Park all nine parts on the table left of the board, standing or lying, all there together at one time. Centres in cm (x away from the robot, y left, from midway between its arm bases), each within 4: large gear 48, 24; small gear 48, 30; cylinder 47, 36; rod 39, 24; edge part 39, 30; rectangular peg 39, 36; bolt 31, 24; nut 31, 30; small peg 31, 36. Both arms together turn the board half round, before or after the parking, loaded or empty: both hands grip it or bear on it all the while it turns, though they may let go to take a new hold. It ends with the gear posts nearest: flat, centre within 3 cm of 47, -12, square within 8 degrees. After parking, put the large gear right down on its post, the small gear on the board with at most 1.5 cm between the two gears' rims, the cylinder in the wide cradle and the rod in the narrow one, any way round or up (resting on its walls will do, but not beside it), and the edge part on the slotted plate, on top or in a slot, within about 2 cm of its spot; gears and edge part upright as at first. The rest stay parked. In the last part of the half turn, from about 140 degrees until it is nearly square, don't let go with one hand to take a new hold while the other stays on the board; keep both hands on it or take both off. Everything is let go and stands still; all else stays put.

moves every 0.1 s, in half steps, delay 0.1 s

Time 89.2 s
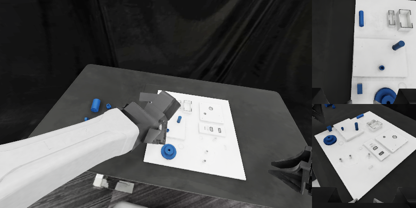C552 R594612276444559559573502568030 L503622302513586549599494486038

L493510513504490501500
L491512510504490501500
L490512508503490503500
L490512506501492502500
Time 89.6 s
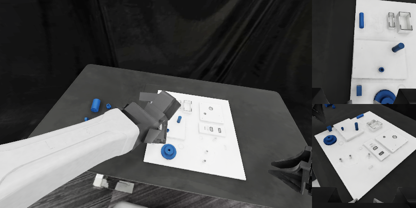C552 R594612276444559559573502568030 L503622303512585551599493487038

L493508502
L497506503
L499504502
hold
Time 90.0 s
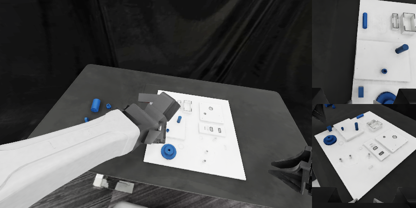C552 R594612276444559559573502568030 L503623303510585551599494490038

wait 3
L503506505502500501500
L506512510
L505532514501502504500
L504548517499502510500
